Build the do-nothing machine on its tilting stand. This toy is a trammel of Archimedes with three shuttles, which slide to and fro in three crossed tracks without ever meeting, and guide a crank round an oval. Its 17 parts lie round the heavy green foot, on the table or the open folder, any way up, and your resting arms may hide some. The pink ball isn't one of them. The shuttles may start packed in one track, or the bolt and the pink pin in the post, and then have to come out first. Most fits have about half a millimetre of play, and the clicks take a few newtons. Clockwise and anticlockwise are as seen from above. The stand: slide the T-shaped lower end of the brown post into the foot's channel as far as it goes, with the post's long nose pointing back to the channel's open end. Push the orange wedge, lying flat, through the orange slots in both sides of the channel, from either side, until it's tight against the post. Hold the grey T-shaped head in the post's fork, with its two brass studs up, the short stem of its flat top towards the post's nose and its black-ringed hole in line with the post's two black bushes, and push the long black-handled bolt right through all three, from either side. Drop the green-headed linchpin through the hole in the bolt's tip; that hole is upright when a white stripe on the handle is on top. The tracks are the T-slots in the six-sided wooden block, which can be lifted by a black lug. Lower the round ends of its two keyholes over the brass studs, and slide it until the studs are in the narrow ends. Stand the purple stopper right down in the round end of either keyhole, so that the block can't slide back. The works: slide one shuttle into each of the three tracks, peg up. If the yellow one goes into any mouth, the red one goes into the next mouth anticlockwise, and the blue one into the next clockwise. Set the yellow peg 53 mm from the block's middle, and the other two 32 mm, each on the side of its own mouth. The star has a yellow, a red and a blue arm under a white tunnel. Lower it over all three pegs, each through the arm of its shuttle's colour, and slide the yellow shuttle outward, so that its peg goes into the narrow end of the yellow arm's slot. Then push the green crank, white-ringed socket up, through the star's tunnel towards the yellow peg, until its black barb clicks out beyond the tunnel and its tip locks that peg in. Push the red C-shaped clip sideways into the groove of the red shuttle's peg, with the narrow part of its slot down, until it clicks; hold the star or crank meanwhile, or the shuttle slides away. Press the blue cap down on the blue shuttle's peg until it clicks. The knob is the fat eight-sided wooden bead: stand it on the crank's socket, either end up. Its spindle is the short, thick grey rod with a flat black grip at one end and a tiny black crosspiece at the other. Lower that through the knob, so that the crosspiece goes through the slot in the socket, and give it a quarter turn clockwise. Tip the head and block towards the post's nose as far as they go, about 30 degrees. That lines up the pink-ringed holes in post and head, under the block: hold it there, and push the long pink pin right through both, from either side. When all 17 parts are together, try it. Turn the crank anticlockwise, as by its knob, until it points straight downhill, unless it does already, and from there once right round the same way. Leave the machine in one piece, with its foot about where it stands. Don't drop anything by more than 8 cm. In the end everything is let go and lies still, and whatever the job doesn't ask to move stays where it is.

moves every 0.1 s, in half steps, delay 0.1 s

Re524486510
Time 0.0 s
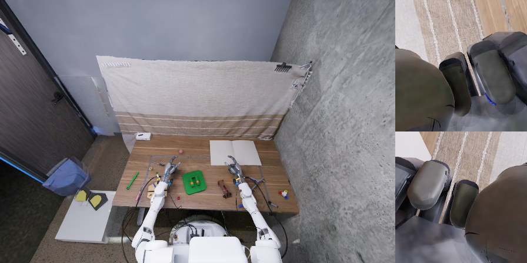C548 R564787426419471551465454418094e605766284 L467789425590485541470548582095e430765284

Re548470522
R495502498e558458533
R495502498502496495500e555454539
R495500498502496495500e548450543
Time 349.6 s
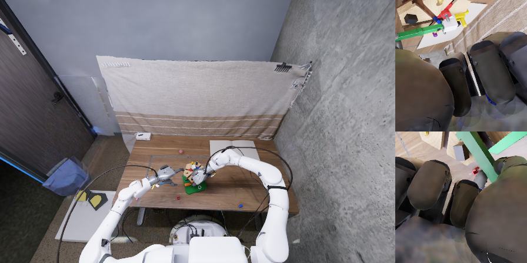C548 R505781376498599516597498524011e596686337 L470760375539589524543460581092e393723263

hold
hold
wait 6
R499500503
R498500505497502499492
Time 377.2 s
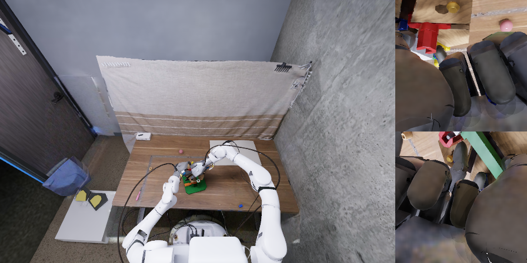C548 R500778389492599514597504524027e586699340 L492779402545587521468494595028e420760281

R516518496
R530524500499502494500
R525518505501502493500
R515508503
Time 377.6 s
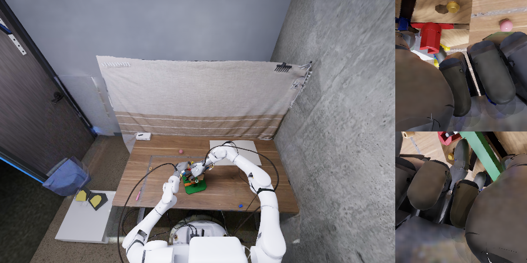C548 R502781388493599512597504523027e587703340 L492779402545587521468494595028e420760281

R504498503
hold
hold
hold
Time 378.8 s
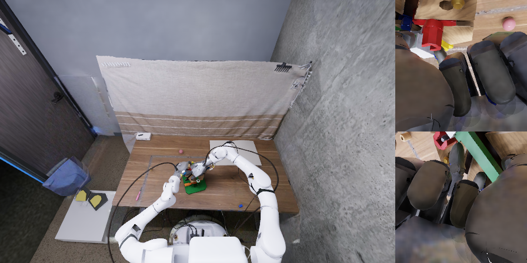C548 R502781389494599512597503522027e587705340 L494778402546586521469493595028e411750287

L490506498
L490508498
L493504499
L496502500
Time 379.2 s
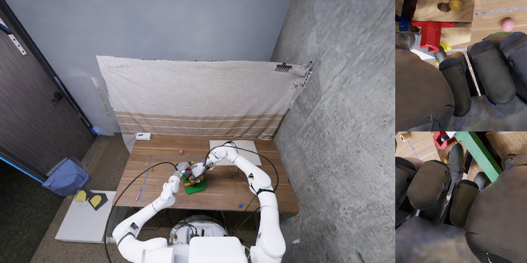C548 R502781389494599512597503522027e587705340 L493779402545587521468494595028e409746289

hold
hold
R501478497
R503456494
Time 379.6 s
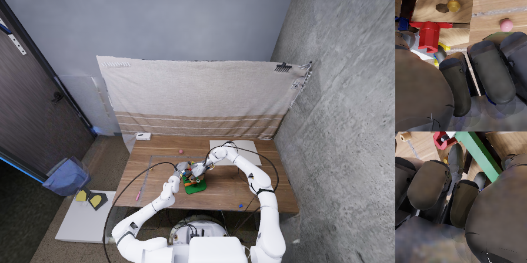C548 R503780388494599512598503522027e589705339 L493779402545587521468494595028e408745289

R515450490502504508530
R529460487504508512530
R556490477506516515515e622516457 L491484496
R567506469506522520500e641528434 L483468493
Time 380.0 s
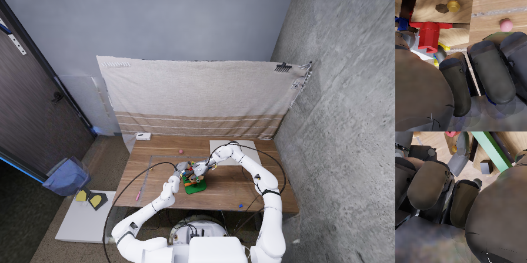C548 R505771385486598515598511517055e600705335 L492779402545587520468495595028e408745289

R566518474504518512500 L482468496
R565522472503520510500 L489472492504502503540
R559516466506526515500 L493474483503504505540
R556520470504522512500 L495478487503502505540
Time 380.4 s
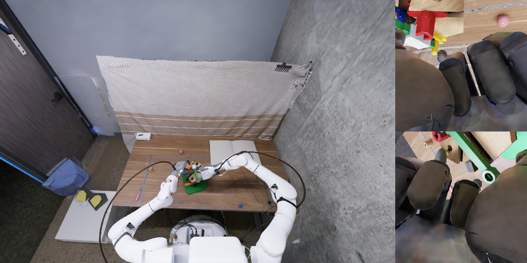C548 R517773380479595522598521503055e621710323 L490773400544587521469493595065e405741287

R559526466500524509500 L504480482510506510528
R558522465503530510500 L514482470516512517515
R552522470501524506500 L514490472511510512500
R555526466499526503500 L519492467512510514500
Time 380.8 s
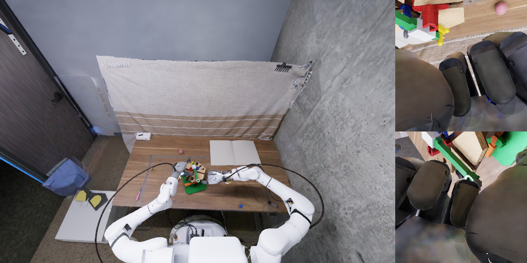C548 R527777374478594527596526487056e635712306 L491769395538589526475483595091e402738286

R556522468502534504500 L521486464518514520500
R546522471501524502500 L522492468510512515500
R547528466497524499500 L519496467510510515500
R554528465499532498500 L517488464518512520500
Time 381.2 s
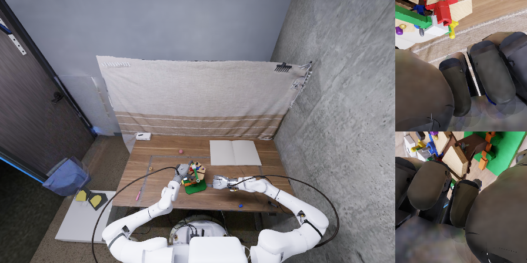C548 R536780371482593533591528470056e642711292 L494766390529590533485470594091e401736285

R542524468499524498500 L519494467510510515500
R549532460498528496500e508526405 L516500471507510512500
R559544448497536495500 L515494474512510514500
R553540451497532495500e501522395 L514494479507508510500
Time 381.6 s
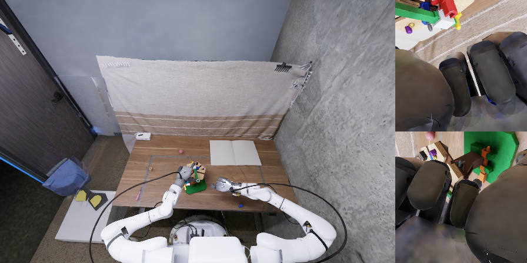C548 R542782369488592536587528458056e644713281 L497764385522589541495460591091e400735284

R567544439496542493500e501524375 L507504487
R581548432495550491500e494562344
R576542435496548493500e492572348
R595544431494554489500e485582331
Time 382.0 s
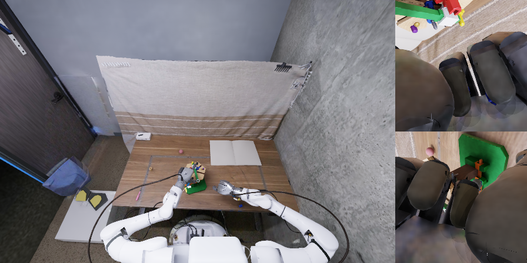C548 R546786364494592538582526450056e644719270 L498764383521589540497460592091e399734283

R615550430493560488500e478578323
R609546437492554489500e479558346
R599550438490548490500e477538372
R571546446492536493500
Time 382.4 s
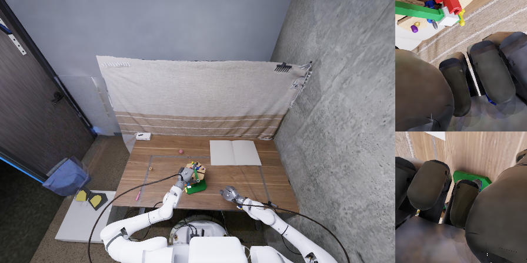C548 R563793356514593535565518426056e641729250 L498764383521589540497460592091e399734283

R544536459495526496500
R544536463496524493500
R547540461494524492500
R543540461493522495500
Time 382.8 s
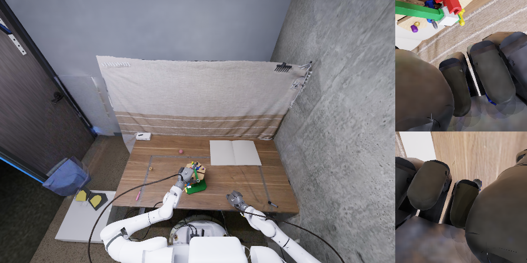C548 R574800350526592530552513416056e638731238 L498764383521589540497460592091e399735283

R544540463494520494500 Le504510495
R543540466494518494500 Le504510495
R537540467493516495500e481512465
R528530476495512498500e483512473
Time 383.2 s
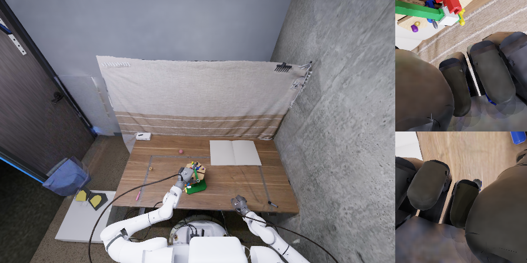C548 R583807344534591524543508410056e636732232 L498764383521589540497460591091e399735283

R522524482497510499500
R522520486497510499500
R517520484496508500500
R514516488497506499500
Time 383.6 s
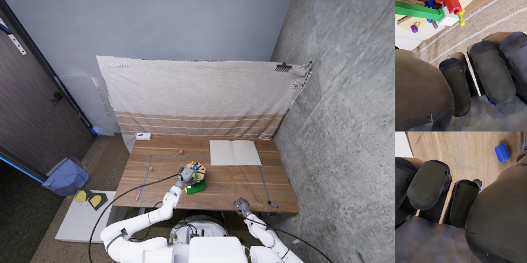C548 R587810341537591520538505407056e634733229 L498764383521589540497460592091e400735283

R511514492
R511514492497504499500
R511514492497506499500
R510512493
